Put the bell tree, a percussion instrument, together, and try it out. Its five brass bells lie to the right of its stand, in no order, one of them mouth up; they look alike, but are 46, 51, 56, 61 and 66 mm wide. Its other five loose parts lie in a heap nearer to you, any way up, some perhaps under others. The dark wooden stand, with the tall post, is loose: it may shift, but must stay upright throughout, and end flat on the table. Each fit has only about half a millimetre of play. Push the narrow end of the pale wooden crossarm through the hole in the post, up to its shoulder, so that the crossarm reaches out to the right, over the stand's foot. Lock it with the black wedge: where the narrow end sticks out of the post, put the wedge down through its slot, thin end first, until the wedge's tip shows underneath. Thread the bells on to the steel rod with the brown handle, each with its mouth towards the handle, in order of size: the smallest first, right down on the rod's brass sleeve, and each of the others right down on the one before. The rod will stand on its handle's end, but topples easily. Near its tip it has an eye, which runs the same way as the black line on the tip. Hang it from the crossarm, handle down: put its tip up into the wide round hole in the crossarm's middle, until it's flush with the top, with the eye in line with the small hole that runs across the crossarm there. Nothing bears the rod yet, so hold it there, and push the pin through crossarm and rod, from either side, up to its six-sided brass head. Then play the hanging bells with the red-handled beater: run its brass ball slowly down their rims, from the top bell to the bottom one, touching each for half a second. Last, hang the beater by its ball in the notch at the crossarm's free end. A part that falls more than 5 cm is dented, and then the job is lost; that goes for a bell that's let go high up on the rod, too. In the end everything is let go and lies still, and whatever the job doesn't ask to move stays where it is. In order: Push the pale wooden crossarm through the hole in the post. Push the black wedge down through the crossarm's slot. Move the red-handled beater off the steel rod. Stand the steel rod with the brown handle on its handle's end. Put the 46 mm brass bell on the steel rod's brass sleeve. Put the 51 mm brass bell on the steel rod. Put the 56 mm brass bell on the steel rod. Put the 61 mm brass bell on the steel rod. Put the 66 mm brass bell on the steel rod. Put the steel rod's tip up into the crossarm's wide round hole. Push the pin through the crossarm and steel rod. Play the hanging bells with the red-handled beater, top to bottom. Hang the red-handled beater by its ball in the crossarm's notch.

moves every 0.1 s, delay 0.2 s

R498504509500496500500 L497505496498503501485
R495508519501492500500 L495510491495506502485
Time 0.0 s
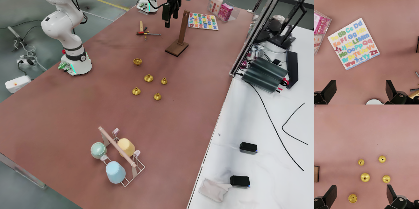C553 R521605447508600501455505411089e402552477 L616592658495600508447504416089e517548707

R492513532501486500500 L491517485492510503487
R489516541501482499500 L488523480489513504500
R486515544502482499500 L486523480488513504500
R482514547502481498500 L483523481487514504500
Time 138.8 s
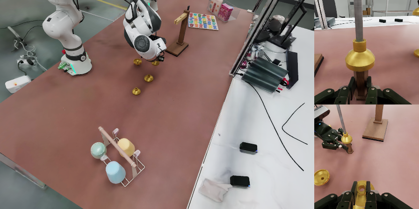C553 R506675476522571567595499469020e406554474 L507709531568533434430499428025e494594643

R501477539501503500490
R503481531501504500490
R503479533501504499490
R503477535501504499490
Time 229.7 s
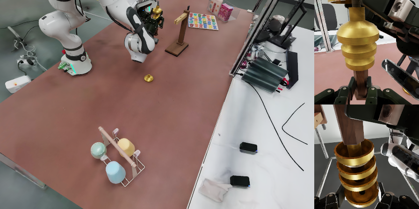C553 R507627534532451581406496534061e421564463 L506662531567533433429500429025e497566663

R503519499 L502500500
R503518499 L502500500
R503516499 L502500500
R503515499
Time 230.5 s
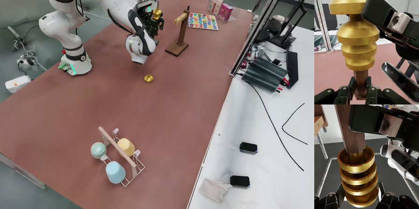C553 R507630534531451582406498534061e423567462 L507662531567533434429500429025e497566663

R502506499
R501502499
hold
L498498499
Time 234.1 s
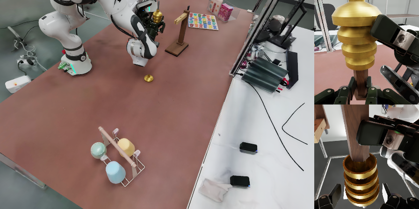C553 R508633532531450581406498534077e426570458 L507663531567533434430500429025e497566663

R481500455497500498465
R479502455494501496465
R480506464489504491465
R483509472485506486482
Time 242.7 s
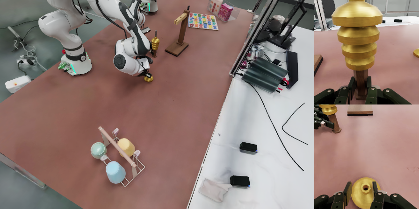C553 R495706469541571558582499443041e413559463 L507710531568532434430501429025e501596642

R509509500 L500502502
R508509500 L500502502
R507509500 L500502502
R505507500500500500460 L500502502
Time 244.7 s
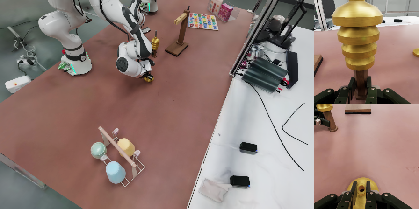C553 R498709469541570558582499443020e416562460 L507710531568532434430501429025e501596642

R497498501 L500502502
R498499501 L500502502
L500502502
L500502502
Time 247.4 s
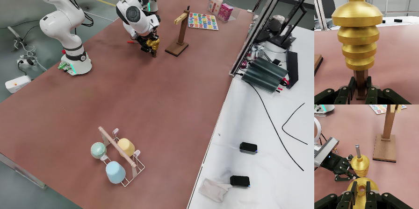C553 R499660512526571565592502461020e384548491 L507710531568532434430501429025e501596642

R509477522499496499490 L500502502
R509487511499497499490 L500502502
R509493504 L500502502
R509495503 L500502502
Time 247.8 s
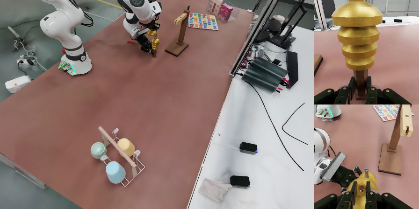C553 R500652520524572565594501465020e380548494 L507710531568532434430501429025e501596642

R509495503 L500502502
R509495503 L500502502
R508495503 L500502502
R507497503 L500502502
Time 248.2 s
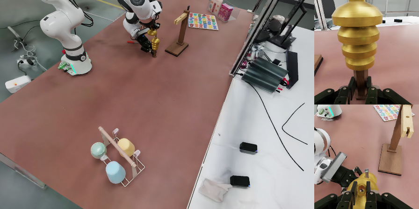C553 R500651520524572565594500465020e380548494 L507710531568532434430501429025e501596642

R505500503 L500502502
R503502502 L500502502
R502504501 L500502502
R502503500 L500502502
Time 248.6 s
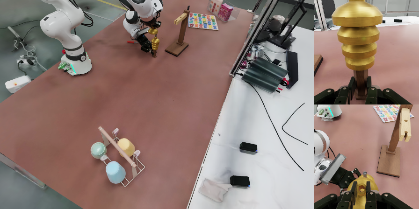C553 R501650521524572565594500466020e380548494 L507710531568532434430501429025e501596642

R502502499 L500502502
R502500499 L500502502
L500502502
L500502502
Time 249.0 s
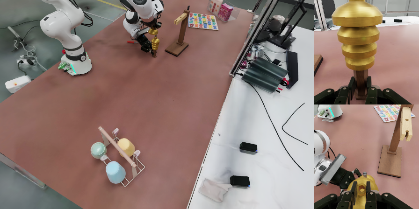C553 R502651521523572566594501466020e381548493 L507710531568532434430501429025e501596642

L500502502
L500502502
L500502502
R501500503 L500502502
R502501507 L500502502
R504501513 L500502502
R507501518 L500502502
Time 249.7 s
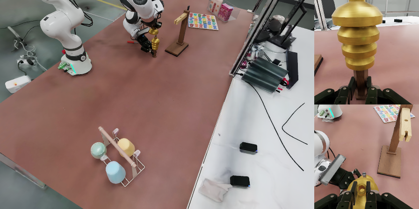C553 R502651521523572566594500467020e382548493 L507710531568532434430501429025e501596642

R509501522 L500502502
R511501525 L500502502
R511502524 L500502502
R511503522 L500502502
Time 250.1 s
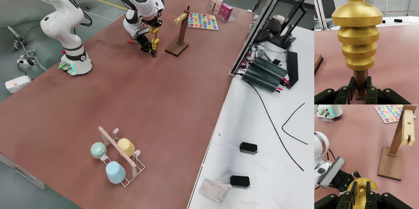C553 R503650526523573565595499467020e382548493 L507710531568532434430501429025e501596642

R509504517 L500502502
R508505513 L500502502
R507506510 L500502502
R506507508 L500502502
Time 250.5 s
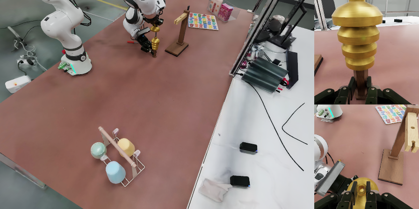C553 R505651531522573564595499468020e384548493 L507710531568532434430501429025e501596642

R506507507 L500502502
R505507507 L500502502
R505506506502502499490 L500502502
R504505506502502499490 L500502502
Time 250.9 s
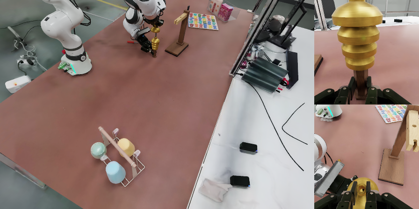C553 R505653531522574564595500468020e386548492 L507710531568532434430501429025e501596642

R504504506502502498490 L500502502
R504504506502501498490 L500502502
R503504506503501498490 L500502502
R503504506503501498490 L500502502
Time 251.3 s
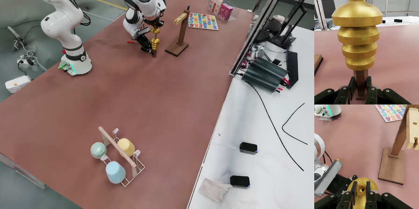C553 R506655532522574564594500467020e387548492 L507710531568532434430501429025e501596642

R503503505503501498490 L500502502
R503503505503501498490 L500502502
R503502505502501498490 L500502502
R503501505502501498490 L500502502
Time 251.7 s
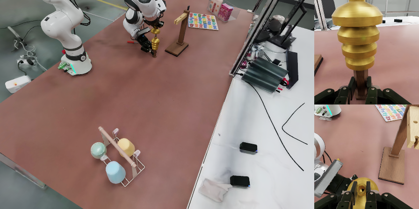C553 R506656532522574564594500467020e387549492 L507710531568532434430501429025e501596642

R503500505502501498490 L500502502
R502501505502501498490 L500502502
R501501502 L500502502
L500502502
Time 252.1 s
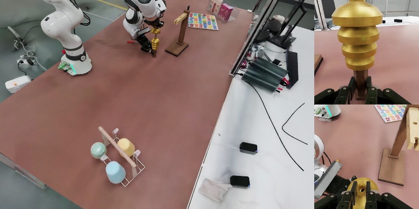C553 R506655533523573565594499467020e388549492 L507710531568532434430501429025e501596642

R499502498 L500502502
R498501497 L500502502
R498501497 L500502502
R498500498 L500502502
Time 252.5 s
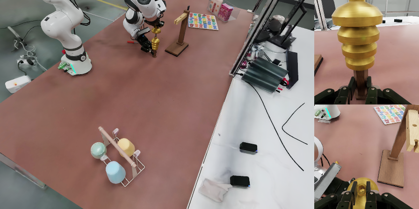C553 R507656533524572565594499466020e388549492 L507710531568532434430501429025e501596642

L500502502
L500502502
L500502502
L500502502
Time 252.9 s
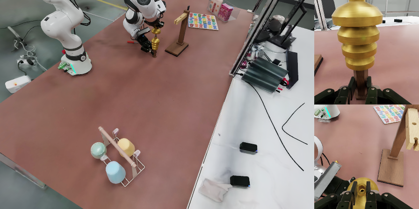C553 R506656533524572565594499466020e388549492 L507710531568532434430501429025e501596642

R499499500 L500502502
R499500500 L500502502
R499501500 L500502502
R499502500 L500502502
R499503499 L500502502
R500503499 L500502502
R500503499 L500502502
R501503500 L500502502
R501504500 L500502502
R501504500 L500502502
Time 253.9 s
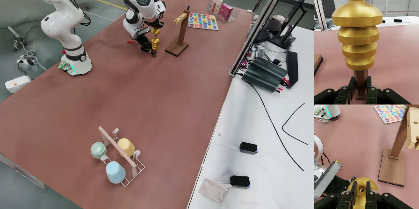C553 R506657533524572565594499466020e388549492 L507710531568532434430501429025e501596642

R501505500 L500502502
R502506500 L500502502
R502506500 L500502502
R502507500 L500502502
R503506501 L500502502
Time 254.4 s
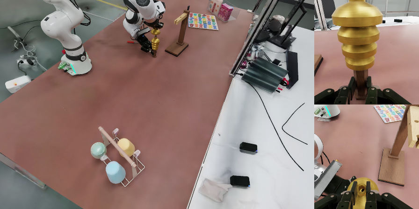C553 R506658533524572565594499466020e388549492 L507710531568532434430501429025e501596642

R503506501 L500502502
R503505501 L500502502
R503504501 L500502502
R503504501 L500502502
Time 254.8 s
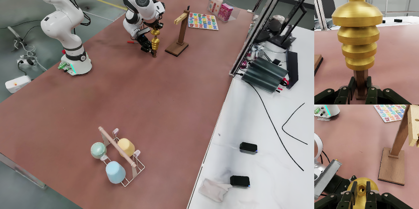C553 R506658533525572565594499466020e389549492 L507710531568532434430500429025e501596642

R503504501 L500502502
R503504501 L500502502
R503504501 L500502502
R503504501 L500502502
R503504501 L500502502
R502504501 L500502502
R502504501 L500502502
R500504500 L500502502
R499503500 L500502502
R499498499 L500502502
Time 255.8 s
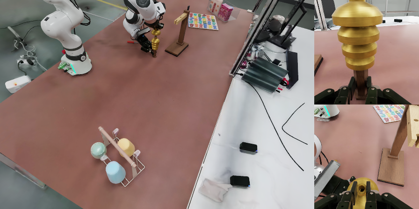C553 R507660533524572565594499466020e390549491 L507710531568532434430501429025e501596642

R499493500 L500502502
R500490500 L500502502
R499490500 L500502502
R499491500 L500502502
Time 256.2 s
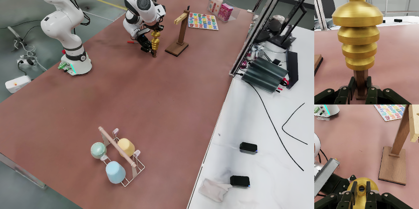C553 R507662533524572565594500466020e392549490 L507710531568532434430501429025e501596642

R498492499 L500502502
R498492500 L500502502
R498497500 L500502502
R497502500 L500502502
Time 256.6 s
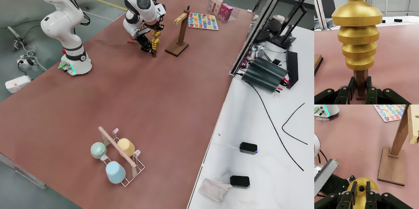C553 R507660533524572565594499466020e391549491 L507710531568532434430501429025e501596642

R497510499 L500502502
R497517499 L500502502
R497522499 L500502502
R497525499 L500502501
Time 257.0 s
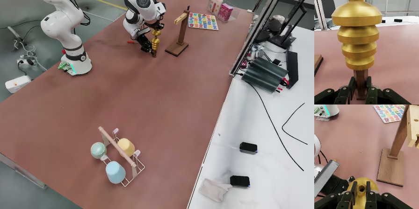C553 R507659533525572565594498466020e390549491 L507710531568532434430501429025e501596642

R498528499 L500502501
R499528499 L500502501
R499528500 L500502501
R500528500 L500502501
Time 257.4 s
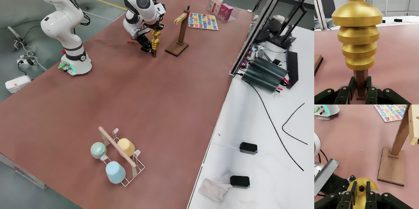C553 R507661533524572565594498467020e391549491 L507710531568532434430501429025e501596642

R500526500 L500502501
R500525500 L500502501
R499526500 L500502501
R499525500 L500502501
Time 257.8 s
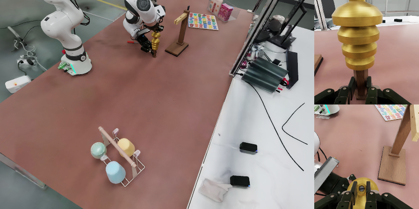C553 R507663533524572565594499467020e393549490 L507710531568532434430501429025e501596642

R499525500 L500502501
R499524500 L500502501
R499524500 L500502501
R499523500 L500502501
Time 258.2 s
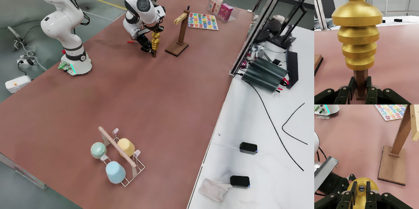C553 R507664533524572565594499467020e394549490 L507710531568532434430501429025e501596642

R499522500 L500502501
R499520500 L500502501
R499513500 L500502501
R500505499
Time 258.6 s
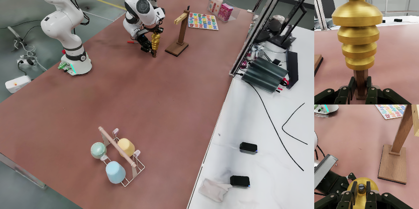C553 R507668533524572565594498466020e395550489 L507710531568532434430501429025e501596642

R500499499
R500497499
R500497499
R500497499
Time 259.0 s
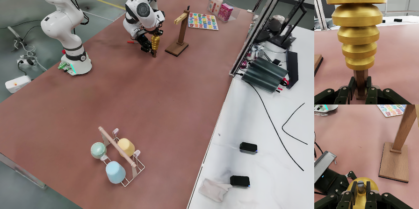C553 R507670533524572565594499466020e398550488 L507710531568532434430501429025e501596642

R500497499
R500497499
R500497499
R500497499
R500497499
R500497499
R500497499501500500520
R500497499501500500520
R500497499501500500520
R500497499501499500514
R499497501
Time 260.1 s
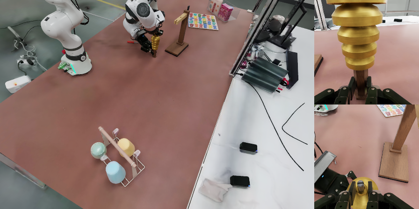C553 R507670533524572565594499466039e398550488 L507710531568532434430501429025e501596642

R498497502
R498498502
hold
hold
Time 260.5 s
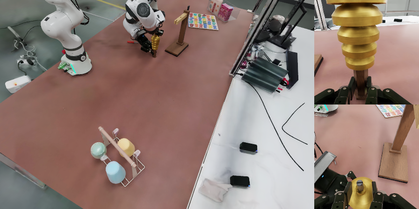C553 R507670533524572566594499466040e397550488 L507710531568532434430501429025e501596642

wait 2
R499497496
R497493492
R494484482
R490476474
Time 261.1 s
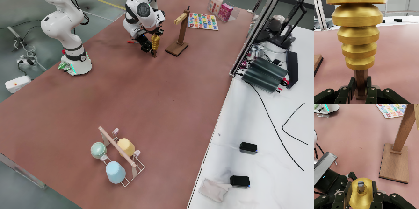C553 R507669533524571566594500467040e396550488 L507710531568532434430501429025e501596642

R487478463499499500500
R485483455499498500500
R485492461
R491510465501494501510
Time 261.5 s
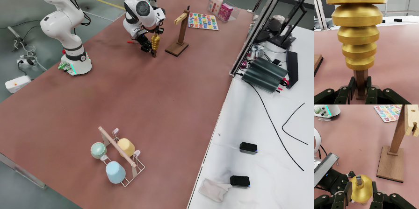C553 R506661524524569568595499467040e392549488 L507710531568532434430501429025e501596642

R498525469503490501510
R505535471504488502510 Le506502500
R513545474507485502500 Le506503500
R520551478510483502500
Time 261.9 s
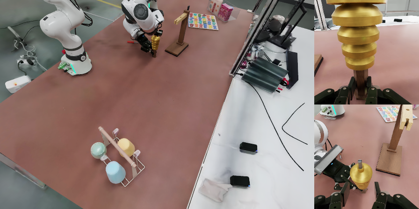C553 R502662513520568570596499474050e393550485 L507710531568532434430501429025e501596642

R522548485510485502500
R522553492511484502500
R521555498512482502500
R517546502509485502500
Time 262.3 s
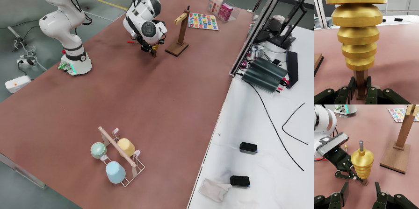C553 R505672507509562578599500488050e407555475 L507710531567533434430500429025e502596643

R516548509510485501500
R513550515510484501500
R510544515508485501500
R509543521508486501500
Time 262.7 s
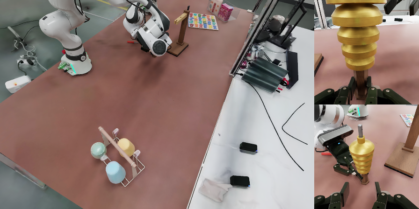C553 R507683508496554584600501504050e421564464 L507710531567533434430500429025e502596643

R508541526507488501500
R506538528505489501500 Le507505499
R504535527504490501500 Le508506499
R503530524503491501500
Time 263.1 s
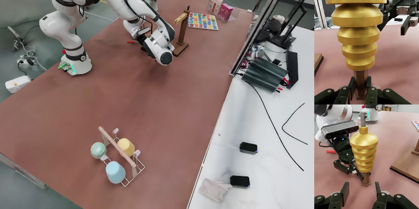C553 R508691512487547587599500515050e431574460 L507710531567533434430500429025e503596643

R503524518502493501500 L501502498
R503522515502494501500 L501502498
R502521514501495501500 L501502498
R501521514501495501500 L501502498
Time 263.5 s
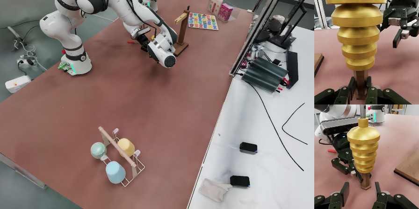C553 R509695517481544588598500521050e435579459 L507710532567533434430500429025e504597643

R501522515501495501500 L501502498
R501522516501495501500 L501502498
R501523516501495501500 L501502498
R501522514501496501500 L501502498
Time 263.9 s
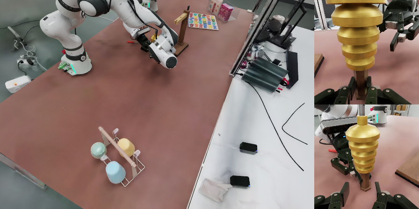C553 R509697518479543588597499524050e437581459 L507710532568532434430500429025e504597642

R501520512501496501500 L501502498
R501518510500497501500 L501502498
R501517509 L501502498
R500516508 L501502498
